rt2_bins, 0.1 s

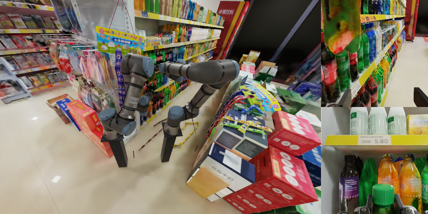R 470 -107 1009, 66 73 16, 74 -67 0, 33. L 397 -126 763, 89 -41 -21, -42 -91 1, 88. Camera -576 3 1346, 75 -17 -63, -14 -99 9

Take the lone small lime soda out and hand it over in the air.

0 128 126 124 128 128 128 255 128 128 128 128 128 128 0
